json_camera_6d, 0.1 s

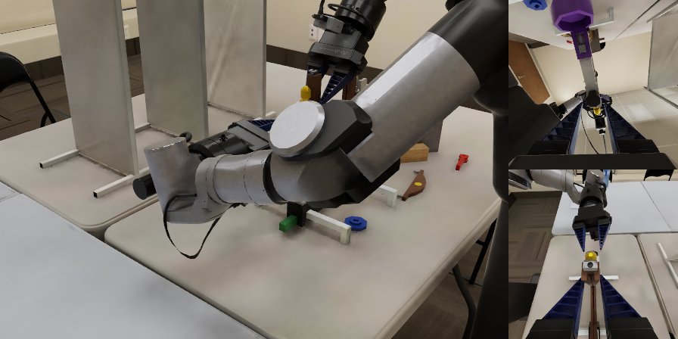R 116 -135 1090, -48 85 -21, -76 -30 57, 30. L 62 -76 1047, 64 -30 71, -75 -45 49, 45. Camera 640, 0 -89 -45
{"right": {"position": [0.116, -0.135, 1.090], "rotation": [-0.425, -0.436, -0.793, -0.764, -0.297, 0.572], "gripper": 0.030}, "left": {"position": [0.062, -0.076, 1.047], "rotation": [-0.170, 0.843, 0.510, -0.752, -0.446, 0.485], "gripper": 0.045}}

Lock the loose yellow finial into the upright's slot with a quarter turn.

{"right": {"position": [0.122, -0.141, 1.093], "rotation": [-0.430, -0.435, -0.791, -0.763, -0.293, 0.576], "gripper": 0.031}, "left": {"position": [0.062, -0.076, 1.047], "rotation": [-0.172, 0.843, 0.509, -0.752, -0.446, 0.485], "gripper": 0.045}}
